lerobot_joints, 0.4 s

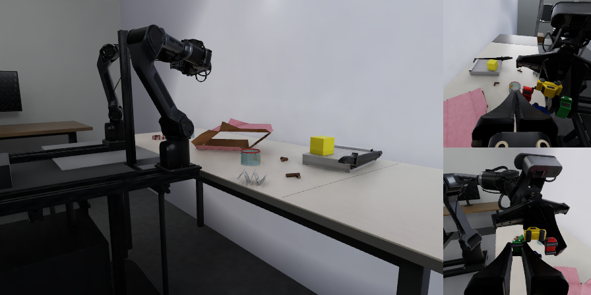R joints 19 60 -42 94 61 -102, 185 -39 360, 18 98 -8, 98 -19 -3, 14. L joints -27 80 -69 -70 53 84, 245 -32 359, 13 -93 -36, -99 -14 -1, 0. Camera -471 -1174 271, 58 79 -18, 80 -60 -1
{"right_j1.pos": 19.1, "right_j2.pos": 59.8, "right_j3.pos": -41.6, "right_j4.pos": 94.1, "right_j5.pos": 61.4, "right_j6.pos": -101.8, "right_grip.pos": 14, "left_j1.pos": -27.1, "left_j2.pos": 80.0, "left_j3.pos": -68.8, "left_j4.pos": -70.0, "left_j5.pos": 52.9, "left_j6.pos": 84.4, "left_grip.pos": 0}

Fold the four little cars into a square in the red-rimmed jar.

{"right_j1.pos": 18.9, "right_j2.pos": 59.6, "right_j3.pos": -41.7, "right_j4.pos": 93.8, "right_j5.pos": 60.9, "right_j6.pos": -101.3, "right_grip.pos": 0, "left_j1.pos": -25.8, "left_j2.pos": 83.0, "left_j3.pos": -72.0, "left_j4.pos": -70.4, "left_j5.pos": 55.1, "left_j6.pos": 85.0, "left_grip.pos": 0}
